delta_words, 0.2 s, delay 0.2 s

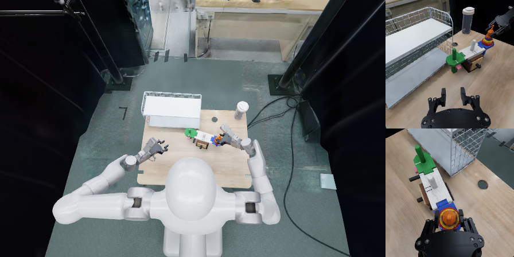R 173 1245 446, -54 70 46, 65 0 76, 40. L -188 1199 386, 64 47 60, 68 0 -73, 31. Camera 1415, -1 92 38, 100 1 0

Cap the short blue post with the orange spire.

R right 15 up 19 near 13 tipaway 0 open 1 L right 0 tipaway 0 open 1
